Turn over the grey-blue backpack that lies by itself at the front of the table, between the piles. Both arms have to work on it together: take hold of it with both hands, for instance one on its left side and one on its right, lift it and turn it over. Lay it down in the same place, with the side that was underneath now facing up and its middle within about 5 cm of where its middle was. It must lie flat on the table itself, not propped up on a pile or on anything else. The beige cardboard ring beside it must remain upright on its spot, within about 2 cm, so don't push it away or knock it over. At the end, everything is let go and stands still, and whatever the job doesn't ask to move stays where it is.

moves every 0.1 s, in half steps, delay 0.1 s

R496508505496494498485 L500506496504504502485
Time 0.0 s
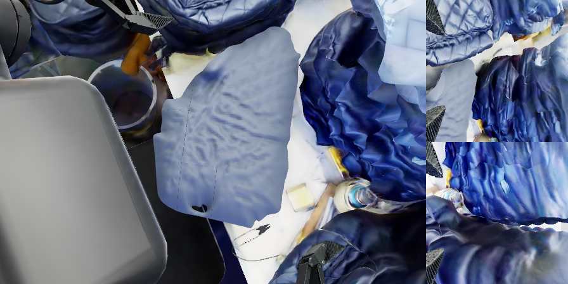C580 R567672230568559543552502415095e467656157 L490671346581558509510501400095e371631290

R492516507493486497485 L500512491510508502485
R485528509487480499488e530462428 L499520487511510505488e470448528
R485532509483478499494e541458428 L497526483510510507494e467440540
R489528506486484498500 L494524484508510506500
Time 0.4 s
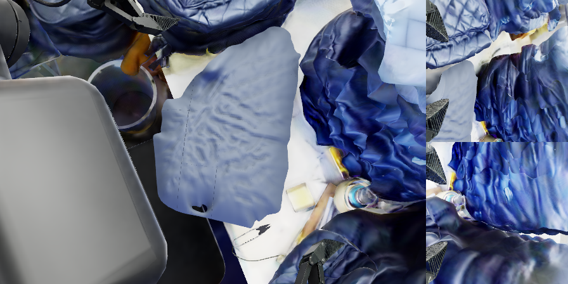C580 R565676233564561547562495422080e471652149 L490673345581558509504510401080e368626293

R489524506487484499500 L494522484508510506500
R483528510487478501500 L496522485512510508500e484460535
R488526508486478498500e548462456 L498522484513510506500e484456541
R488526508484478497500e553462460 L496526480512512508500
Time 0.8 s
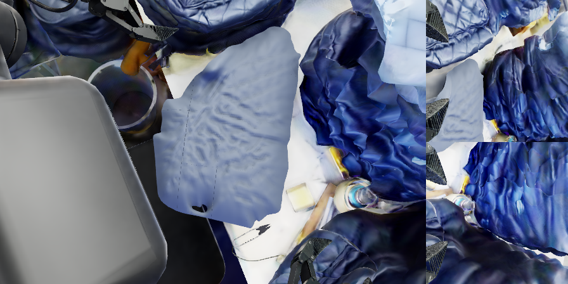C580 R563680235559564550572488431080e478646141 L490676342579560509496519402080e364618298

R486528507483476499500 L493528482512512508500
R488522508485478500500 L497522483512510508500
R489522506483480499500 L496522485512510508500
R488524508484478497500 L499520482512512508500
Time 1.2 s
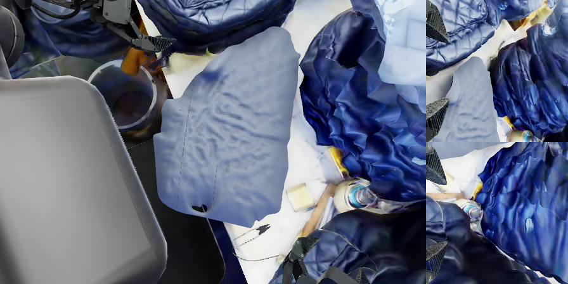C580 R559686236550570550582479447080e490638135 L490681339576564509487530405080e363613305

R490520508486478498500e554466482 L497520483510510507500e499478532
R489522506485478500500e556464488 L496520485513510506500e499478532
R491520505484478497500 L495522482515512507500
R491518505486480496500 L495522482510510507500
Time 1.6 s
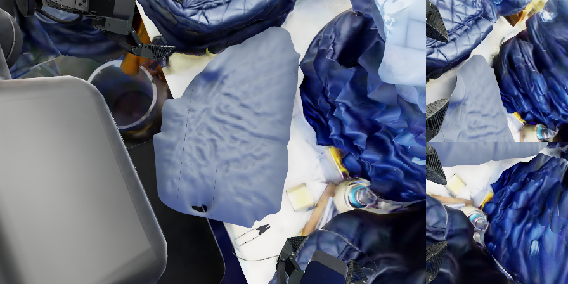C580 R557690238544575550588474461080e499634133 L489684337575566510480538410080e363610310

R489520506486478498500 L496522485510510507500
R487524505484476497500 L495522487514512508500
R491518505486480496500 L493522486512512508500
R489518504486480496500 L494520484511512505500
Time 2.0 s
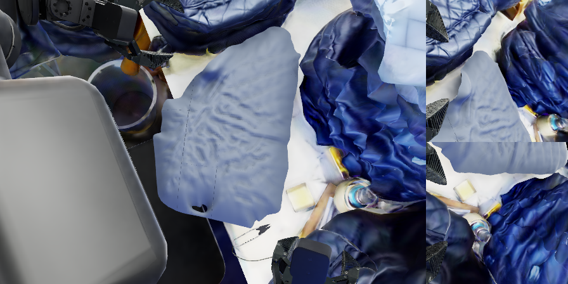C580 R554695239537579549593470478080e507629134 L489688335573568511471545415080e364608316

R488522503486476496500 L493522486513512506500
R488520503488478497500 L493522486513512506500
R489520500487480494500 L493522486513512506500
R488520503487476494500 L490526487513514506500
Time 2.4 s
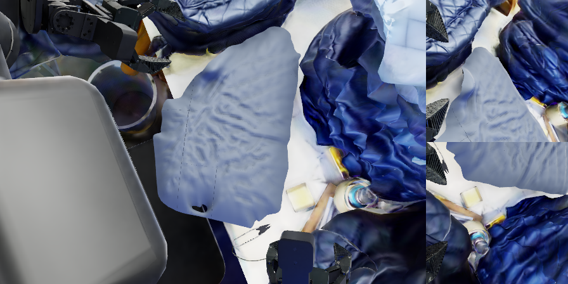C580 R551699240532582547594466496080e513626135 L488692333571569512462552423080e366607321

R486520502489478495500 L490524487511514505500
R488520501491478491500 L490522487512516503500
R484522502491476491500 L490522487514518502500
R484522497492478494500 L488524488514516504500e505498513
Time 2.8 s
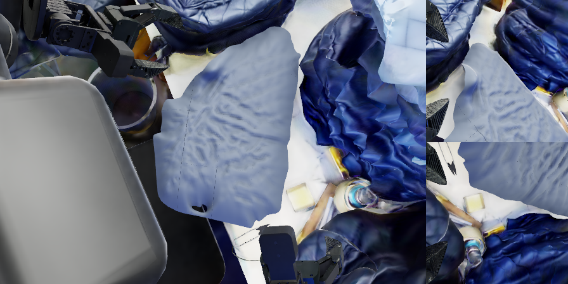C580 R547703241528584546590461516080e517624136 L487696331572569511452560436080e368605327

R486522498493478492500 L488526488512516503500e506496511
R484524497494476489500 L490524489513518501500
R482524496496480489500 L489522491513518501500
R482524492498480490500 L485524489511520500500
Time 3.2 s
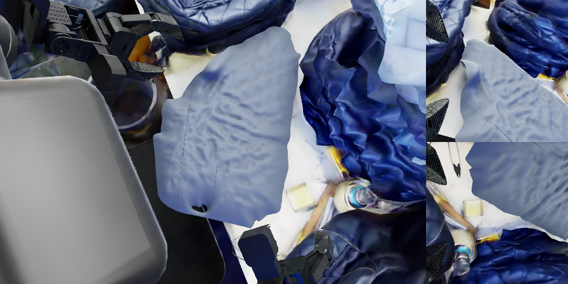C580 R544707241528583548584455530080e518621135 L485700329572568509445565447080e369604331

R481524494500476489500 L484524491512524499500
R483524488499480488500 L485522495512520499500
R481524483501484487500 L485520495510520498500
R475522487505482489500 L484520493508522497500
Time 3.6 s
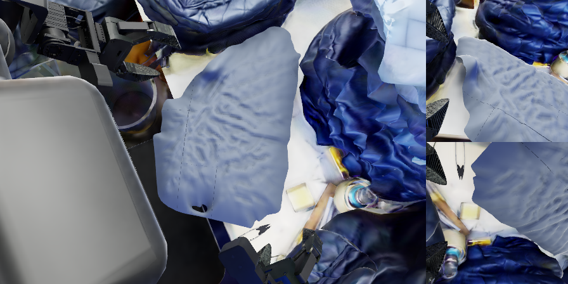C580 R541710241528579555573446541080e516619133 L483703327575566502440570461080e371602335

R474528480502482490500 L484522497510522498500
R478524481504482486500 L484520497510522498500
R473524481506482487500 L485518495508522497500
R472526479507484490500 L482518496508520497500
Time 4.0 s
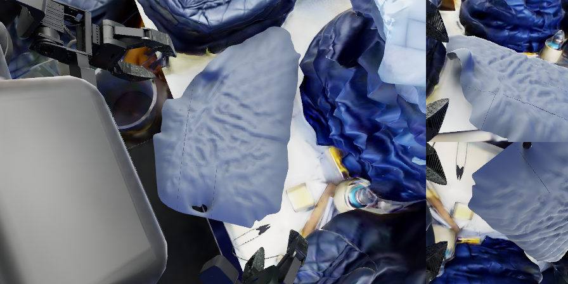C580 R537713240527573563561437547080e514616130 L481707326577564494437574476080e374600340

R481520483503490493500 L487514499505512498500
R483518484503490493500 L488514497505514498500
R479514488509486491500 L488514492506520496500
R475522478507486490500 L484516497506520496500
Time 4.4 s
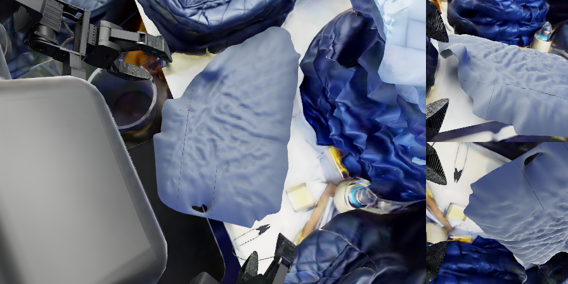C580 R532716238526566570550429549080e513615129 L478709325577562486437577488080e377600343

R481518483504490491500 L487512499506514496500
R481518485506490492500 L487512499505514498500
R477516488509488491500 L485514493503518497500
R472520483509486491500 L486516496504520495500
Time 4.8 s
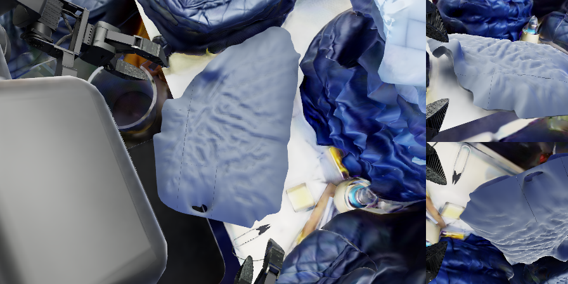C580 R529718236525561575541423549080e512615128 L476711324577560480438579497080e379600346

R477516488508490493500 L487514499504514495500
R480518487508490493500 L488514497503514497500
R474516489510488492500 L485514493503518497500
R474518484511488490500 L486514496505520494500
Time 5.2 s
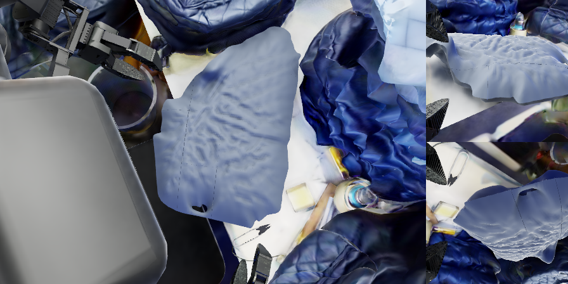C580 R524720233522551583530416545080e510617129 L473714323577558472442581508080e383600350

R477516488508490493500 L488514497504514495500
R477518488508490493500 L488516497503514497500
R475514491511488490500 L489514495504518495500
R471520487510486492500 L488516497504520495500
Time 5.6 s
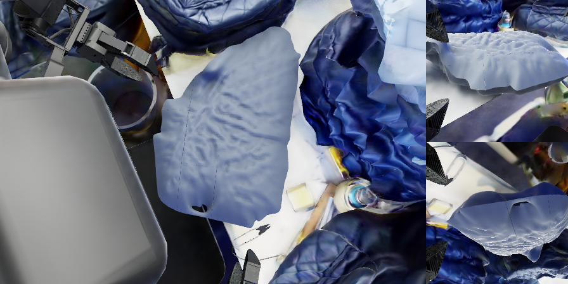C580 R521722232519544588521411541080e509620129 L471716322575556465446582516080e387601353

R476516489510490493500 L489514495502514496500
R480518491510492493500 L490516498503514497500
R475518493510488492500 L488520497504518495500
R473520492511488490500 L490522498504520495500
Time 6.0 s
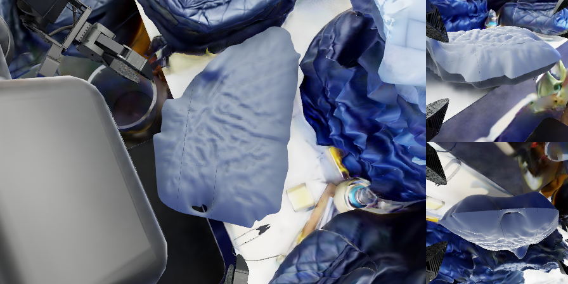C580 R516725230514536592512407534080e508624131 L469719321573554458451584523080e392603357

R478516495510490493500 L490518498503514497500
R482518505506494496500 L499520497502510496500e514520504
R489518515506494496500 L505524494501508498500
R487518520507494494500 L513526495502508496500
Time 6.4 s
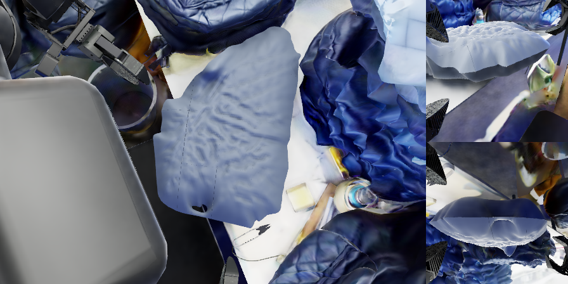C580 R513728231510529595505404529080e507630134 L467724320569554452454584529080e396607359

R489518519507494494500 L515524496502508495500
R489518519506496496500 L515524496502506496500
R493512515503496497500 L512516499
R497506516 L515512496
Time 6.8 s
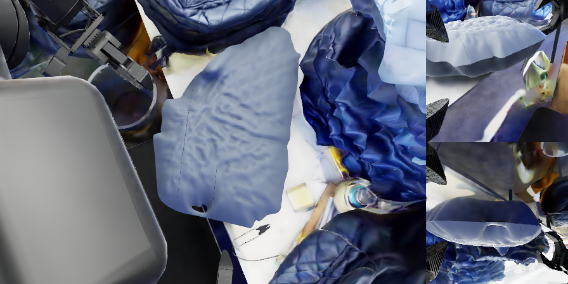C580 R511731234508525596501403525080e507635137 L469729318568553449458585532080e394614356

R503506519 L515510491
R504506521 L517508490
R504504520 L515508491
R503502517 L512508492
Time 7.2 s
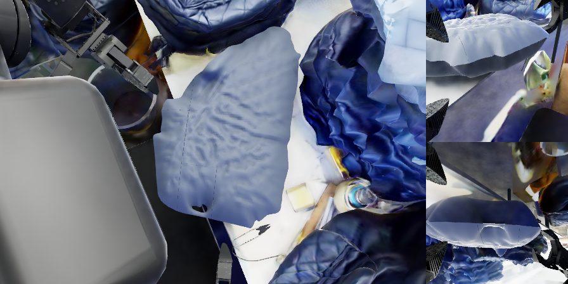C580 R511732238507525596501403525080e507637139 L472730316568553449458585532080e393617354

R504504515 L510506492
R504504515499502502500 L510506493
R503502512 L510506493
R501500513 L509506495
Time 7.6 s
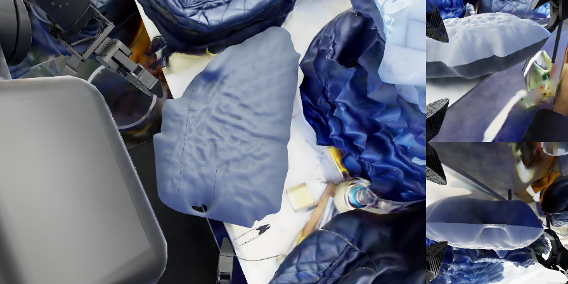C580 R512733240508526596502403526080e507638140 L474732315568553449458585532080e393620352

R502500514 L507504494
R503500512 L507504494
R504502511 L508506493
R503502512 L507506494
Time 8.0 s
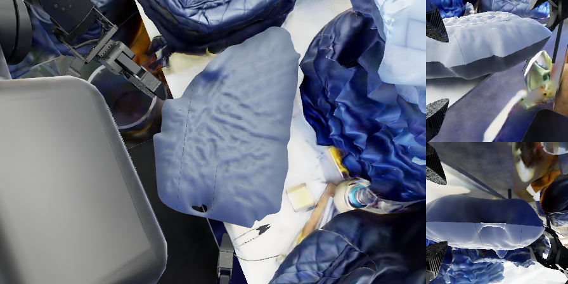C580 R512733242508526596502403526080e507639141 L476733314568553449458585532080e393621352

R504502511 L507504494
R504502511 L507504494
R504504511 L507504494
R504504511 L507506494
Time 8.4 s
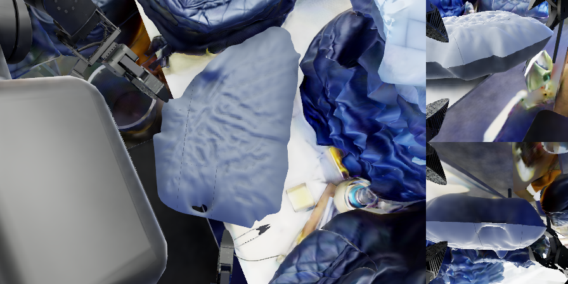C580 R512733245508526596502403526080e507640142 L477733313568553449458585532080e393623351

R502502510 L507506494
R501502507 L504504495
R502500505
hold
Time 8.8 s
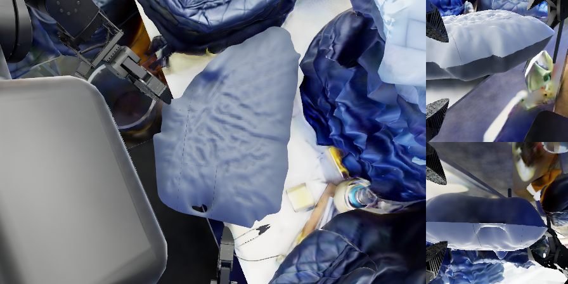C580 R512733246508526596502403526080e507640142 L478734312568553449458585532080e393624350

hold
hold
hold
hold
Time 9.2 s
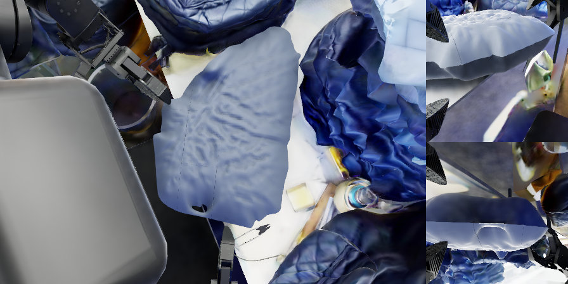C580 R512733246508526596502403526080e507640143 L478734312568553449458585532080e393624350

hold
hold
hold
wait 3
R499498502500500500460 L499498497500498500460
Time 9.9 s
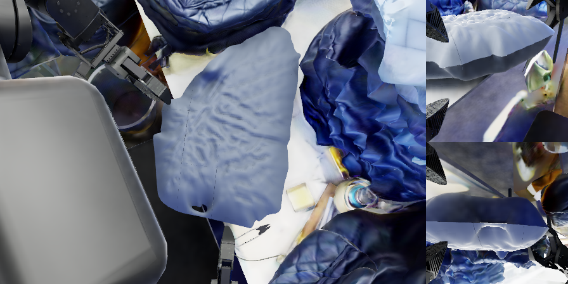C580 R512733246508526596502403526077e507640143 L478734312568553449458585532077e393624350

R498496505500500500460 L501498494500498500460
R497494507500500500460 L500496491500498500460
R495494506500500500460 L496500494501498503460
R496492505500500500460 L494502495501498503460
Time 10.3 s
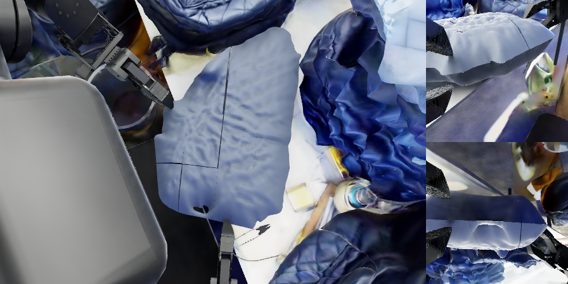C580 R512732247508525596502403525033e507640142 L478733311569553450457585531035e393624350

R494494504500500500467 L496500494500500500465
R488494508499500502480 L497500492500500500478
R484494511499498502490 L497498488500500500484
R483492510501498503490 L496496485499500502484
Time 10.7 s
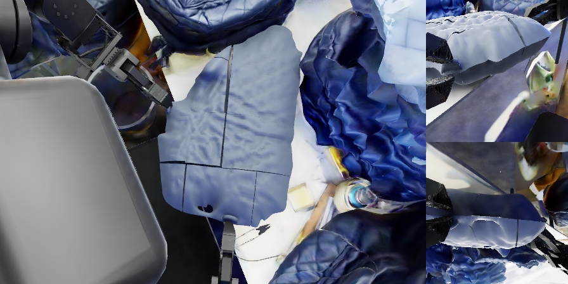C580 R513732247509527596501404527010e507640142 L478733311569553451457585531017e392624350

R483494510501498503490 L496496485497500501484
R483494510 L496498485
R483494510 L498498486
R483494510 L498496486
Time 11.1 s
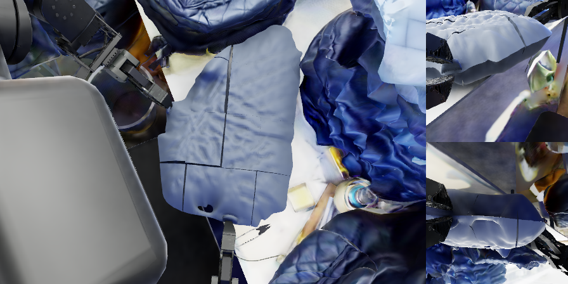C580 R513732248510527596501404527010e507639141 L478733311569553452457585531016e392622350

R483494510 L496496485
R483494510 L498496486
R483494510 L498496486
R483494510 L498496486
R483494510 L498496486
R483494510 L498496486
R483494510 L498496486
R483494510 L498496486
R483488508504498506490 L498488486497502503490
R483480508503498508490 L498480486495502506490
R483470508504496511490 L497466483496504509490
R489462506505496513491 L498456484495504511490
R493454506503498517491 L504444482492504512490
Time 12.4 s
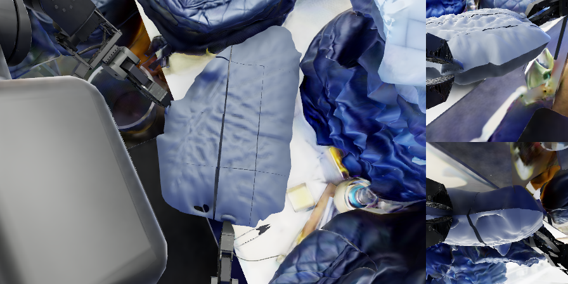C580 R512728247507527596508404527010e508636140 L478729311565558451450581531016e395616355

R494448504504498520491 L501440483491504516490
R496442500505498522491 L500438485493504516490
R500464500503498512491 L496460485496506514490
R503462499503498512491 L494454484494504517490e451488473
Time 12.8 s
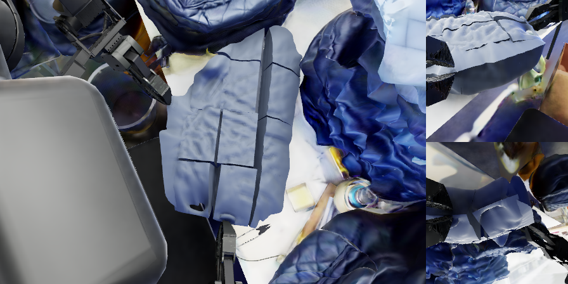C580 R511719248502526597521405525004e511630136 L478719309557563447442577529000e399605361

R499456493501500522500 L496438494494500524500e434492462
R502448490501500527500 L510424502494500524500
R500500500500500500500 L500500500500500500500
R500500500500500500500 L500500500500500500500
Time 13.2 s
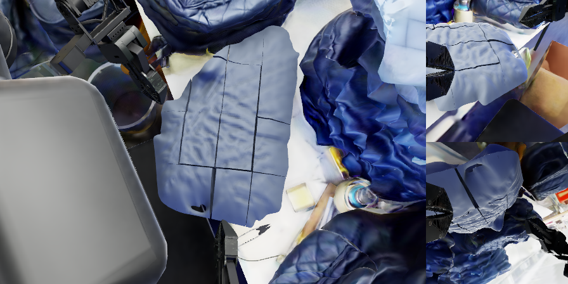C580 R512713247500525597530408524000e512626134 L479710309551567446435571527000e392603357

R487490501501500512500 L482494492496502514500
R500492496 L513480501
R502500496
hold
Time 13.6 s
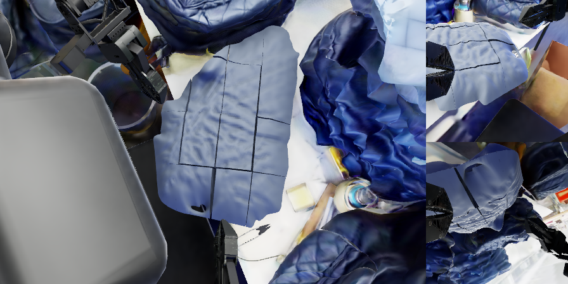C580 R510712247499524597535409523000e512626134 L477710308547569444431568526000e392602357

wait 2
R500506491499500497540 L493506506501500498540
R499512482500500496540 L486514511502500496540
R496516479498500495540 L483518514502498496540
R495518478498500495540 L482520512500498496540
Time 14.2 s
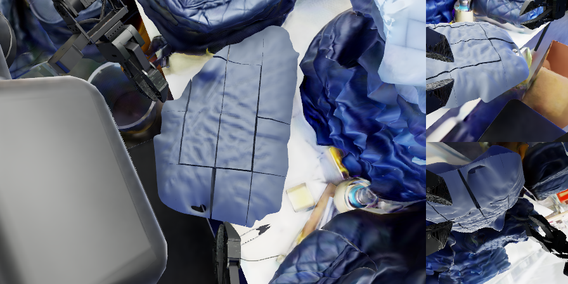C580 R510713245499524597532408523037e512626134 L475711309548568445433569527038e392602357

R495516478498500495540 L483522514500498496540
R497520477498500495532 L482524516502500495531
R496518479498500495518 L484522517502500495517
R496514485497500497507 L488516512502498496507
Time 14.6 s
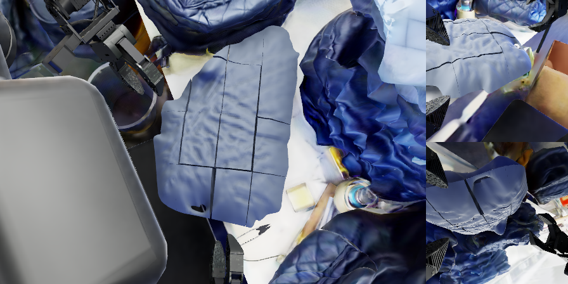C580 R510716241501525597528407524078e511626134 L471715312552566445436572527078e391603357

R493514486500500496500 L491518511502498495500
R497518483500500491500 L490520513501500492500
R495522482497500492500 L485524513503500493500
R494520484499500493500 L487526514503500493500
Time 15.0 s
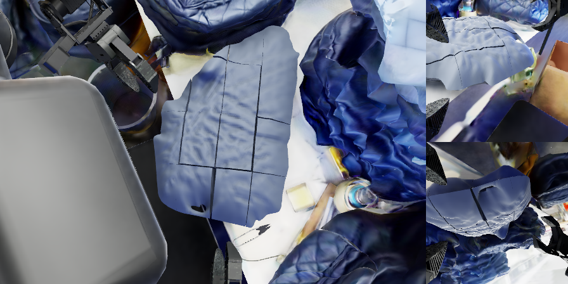C580 R510719238502526597523406525079e510627133 L469719314555564447440575528080e392604357

R494520484500500491500 L486524511501498492500
R492516488 L489520510502500495500
R493518497499500493500 L494522504503500493500
R497522501499500488500 L505524504503500488500
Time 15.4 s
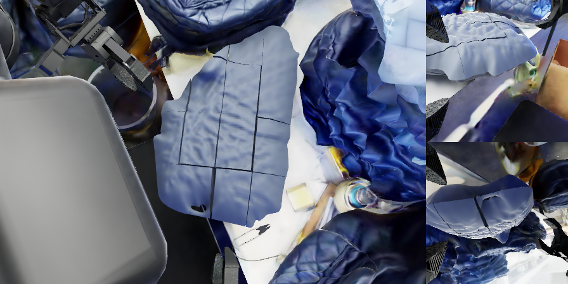C580 R510722236504526596516405525079e509629134 L467723316560561448445578528080e393606358

R494524504500500489500 L502526501503500488500
R495522502500500491500 L505524504503498488500
R492520503499500493500 L507520503502498490500
R495516502499500493500 L507516503501498492500
